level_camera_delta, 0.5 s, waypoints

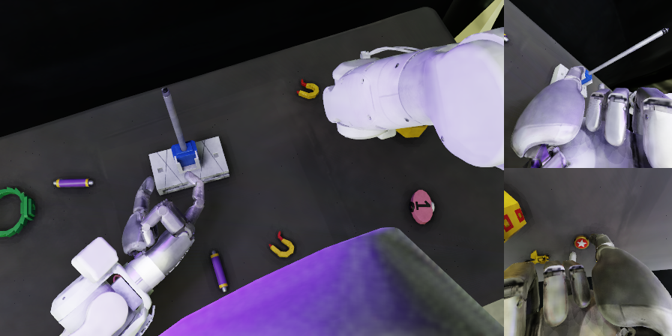R 186 768 444, 0 100 0, -51 0 -86, 46, tips -33 -68 203, -30 -123 201, -14 -76 99, 6 -79 90, 22 -88 79. L -132 664 250, -11 -12 99, 99 -9 10, 50, tips -50 68 198, -46 126 199, -18 73 100, 1 74 93, 22 80 85. Camera 789, 0 93 38, 100 0 0

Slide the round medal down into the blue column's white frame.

R500506500500500500501 L500500500500500500503t500500500i500500500r500500500
